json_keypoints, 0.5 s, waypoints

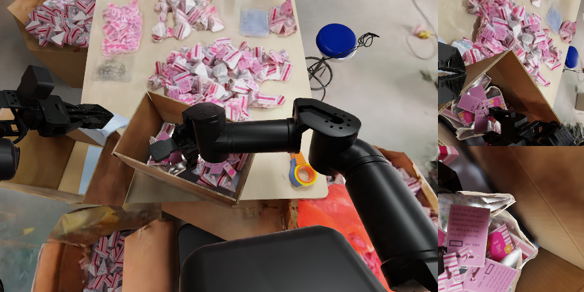R 374 134 229, -10 27 -96, 91 41 2, 47. L 464 301 458, 28 -57 -77, -93 -38 -6, 0. Camera 164 31 1030, 30 -4 -95, -12 -99 0
{"right": {"points": [386.1, 102.2, 343.9, 343.5, 120.8, 228.3, 404.7, 148.2, 229.6]}, "left": {"points": [430.7, 369.3, 550.2, 455.1, 296.9, 457.1, 473.6, 304.4, 458.2]}}

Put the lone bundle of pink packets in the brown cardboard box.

{"right": {"points": [384.3, 101.7, 336.2, 359.3, 128.8, 221.3, 382.8, 139.0, 221.4]}, "left": {"points": [438.4, 364.6, 548.5, 460.8, 292.3, 454.8, 479.5, 299.4, 456.0]}}
